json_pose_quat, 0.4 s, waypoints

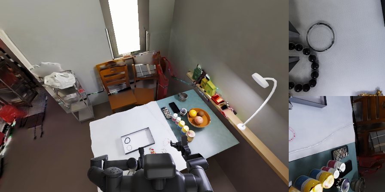R 359 -211 204, 81 15 -57, 17 -99 -3, 107. L 180 80 27, 0 0 -100, 17 -98 0, 34. Camera -74 52 1316, 64 1 -77, -2 -100 -2
{"right": {"position": [0.359, -0.211, 0.204], "rotation": [0.050, -0.884, -0.069, -0.460], "gripper": 0.107}, "left": {"position": [0.180, 0.080, 0.027], "rotation": [0.002, 0.996, 0.087, 0.000], "gripper": 0.034}}

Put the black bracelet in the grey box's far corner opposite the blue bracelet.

{"left": {"position": [0.179, 0.080, 0.019], "rotation": [0.002, 0.996, 0.085, -0.002], "gripper": 0.000}}
